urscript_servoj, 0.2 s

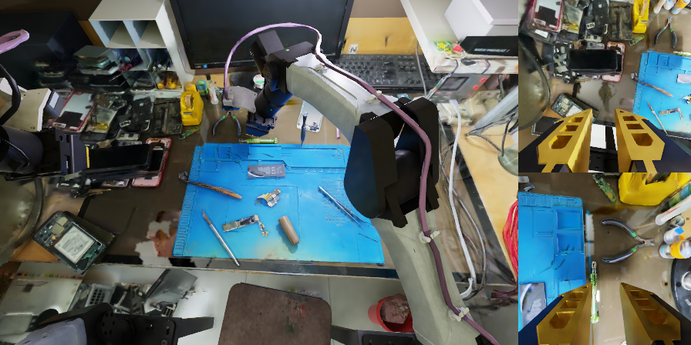R joints 29 149 136 -56 -20 -58, 484 60 59, 14 47 -87, 99 -2 15, 31. L joints 16 70 69 -65 3 6, 264 340 214, 41 7 -91, 17 -99 0, 25. Camera 61 -6 552, 49 6 -87, 6 -100 -4
servoj([0.5067, 2.5934, 2.3754, -0.9701, -0.3464, -1.0197]) # right
rq_move(171) # right
servoj([0.2850, 1.2172, 1.2022, -1.1300, 0.0454, 0.1039]) # left
rq_move(187) # left

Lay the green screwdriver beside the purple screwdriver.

servoj([0.5059, 2.6486, 2.3719, -0.9667, -0.3493, -1.0191]) # right
rq_move(175) # right
rq_move(185) # left
